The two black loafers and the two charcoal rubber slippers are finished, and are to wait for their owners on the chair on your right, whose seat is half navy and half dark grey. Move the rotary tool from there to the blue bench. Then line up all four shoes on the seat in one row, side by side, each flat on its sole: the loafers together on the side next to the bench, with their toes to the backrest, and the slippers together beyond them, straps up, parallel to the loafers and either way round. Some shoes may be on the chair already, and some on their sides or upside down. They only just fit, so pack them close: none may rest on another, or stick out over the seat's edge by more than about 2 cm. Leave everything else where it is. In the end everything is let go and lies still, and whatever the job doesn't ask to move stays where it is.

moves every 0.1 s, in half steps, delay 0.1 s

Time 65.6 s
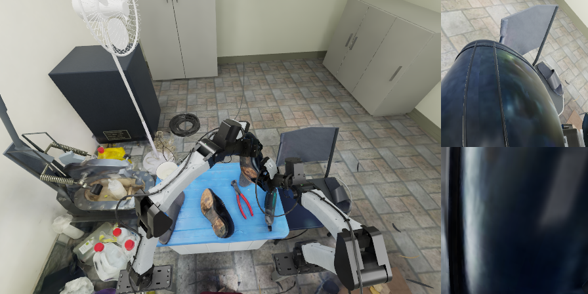C550 R534683363427548549559508580044 L529649377565555553576458451098

L490510507
L489510509
L489510509
L492510508
L494508504
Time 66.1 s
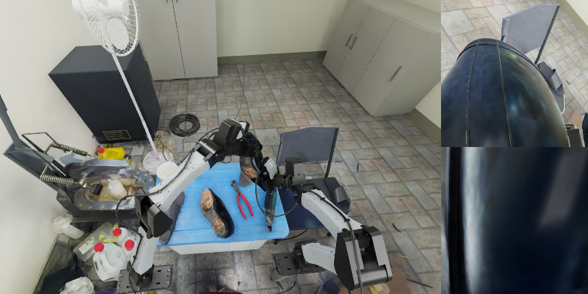C550 R534683363427548549559508580044 L529649378564555554577458452098

L496506502
hold
hold
L500494500
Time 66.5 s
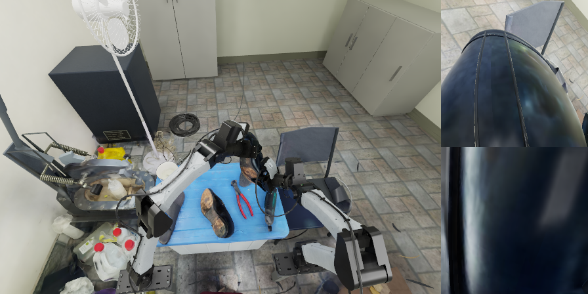C550 R534683363427548549559508580044 L528651378563557554578459452098

L500494500
L500494500
L500494500
L500494500
L500494500
L500496500
L500494500500500500460
L500494500500500500460
L498496500500500500460
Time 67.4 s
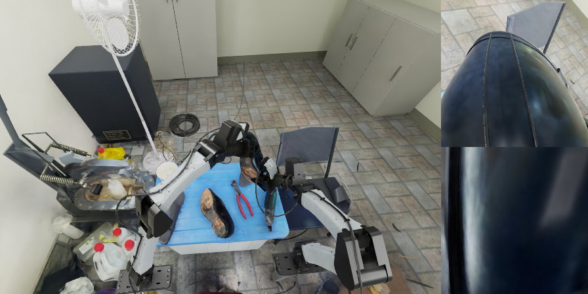C550 R534683363427548549559508580044 L528651378562556554578460452078

L502494496500502498460
L502494498500502500460
L502494498500502500460
L502494498
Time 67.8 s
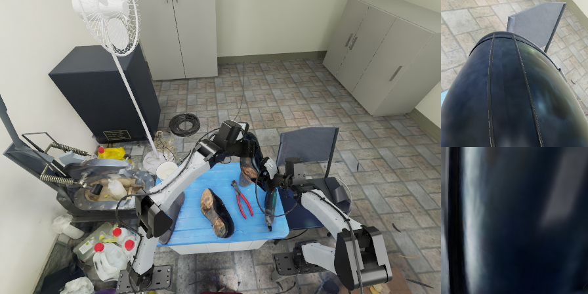C550 R534683363427548549559508580044 L528651378562557554578460453077

L502494498
L502496498
L502496498
L502496498
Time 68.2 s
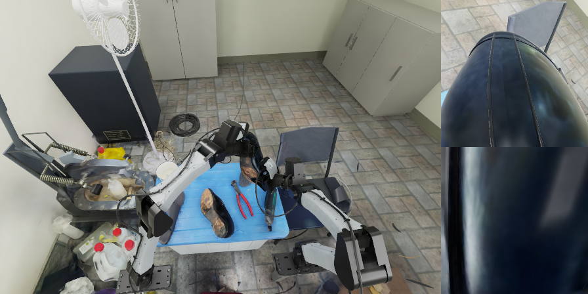C550 R534683363427548549559508580044 L528651378562557554578460453077

L502496498
L502496498
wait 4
R502502498498500500540
R502502498498500500540
R502502498498500500540
